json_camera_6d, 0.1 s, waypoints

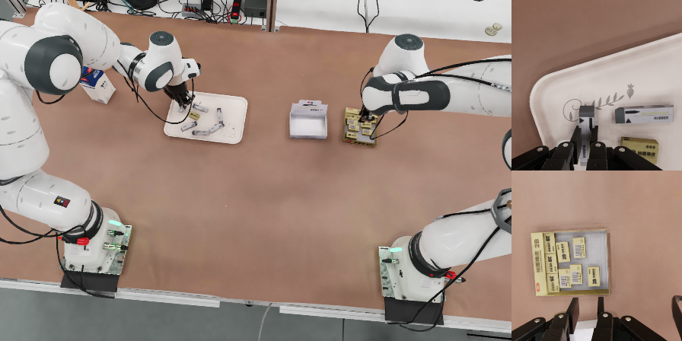R 379 -191 1122, -2 40 92, -19 90 -40, 26. L -292 -264 1272, -2 39 92, 92 37 -14, 14. Camera 1085, 2 -41 -91
{"right": {"position": [0.379, -0.191, 1.122], "rotation": [0.982, 0.179, -0.061, -0.188, 0.898, -0.397], "gripper": 0.026}, "left": {"position": [-0.292, -0.264, 1.272], "rotation": [0.394, -0.845, 0.361, 0.919, 0.370, -0.135], "gripper": 0.014}}

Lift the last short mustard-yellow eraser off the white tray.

{"right": {"position": [0.381, -0.191, 1.121], "rotation": [0.982, 0.183, -0.055, -0.190, 0.898, -0.398], "gripper": 0.026}, "left": {"position": [-0.289, -0.263, 1.277], "rotation": [0.389, -0.846, 0.364, 0.921, 0.361, -0.147], "gripper": 0.000}}
